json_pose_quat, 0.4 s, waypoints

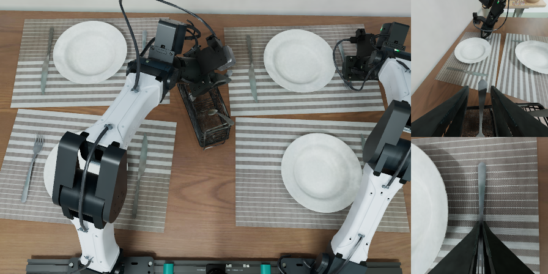R 563 -386 19, 46 8 -88, 4 -100 -6, 5. L 455 -7 172, 28 -78 -56, -95 -29 -8, 37. Camera 28 50 907, 34 -2 -94, 1 -100 2
{"right": {"position": [0.563, -0.386, 0.019], "rotation": [0.036, -0.970, -0.013, -0.240], "gripper": 0.005}, "left": {"position": [0.455, -0.007, 0.172], "rotation": [0.251, 0.698, -0.540, 0.398], "gripper": 0.037}}

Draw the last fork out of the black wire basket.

{"right": {"rotation": [0.037, -0.970, -0.017, -0.240], "gripper": 0.017}, "left": {"position": [0.455, -0.008, 0.172], "rotation": [0.250, 0.697, -0.540, 0.399], "gripper": 0.000}}
